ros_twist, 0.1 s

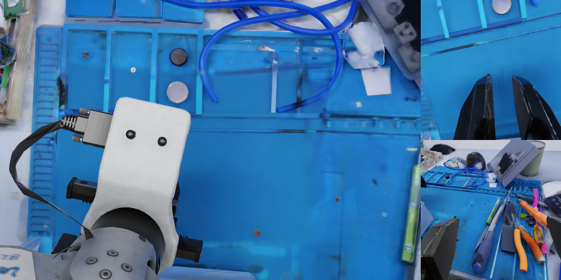R 168 -209 134, 92 27 -28, 26 -96 -4, 80. L 327 58 40, 37 -4 -93, -19 -98 -3, 17. Camera 352 4 497, 1 2 -100, 3 -100 -2

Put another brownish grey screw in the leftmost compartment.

right_twist: {linear: {x: 0.000, y: 0.000, z: 0.000}, angular: {x: 0.00, y: 0.00, z: 0.00}}
right_gripper: {position: 0.080}
left_twist: {linear: {x: -0.060, y: -0.023, z: -0.008}, angular: {x: 0.04, y: 0.21, z: -0.08}}
left_gripper: {position: 0.018}
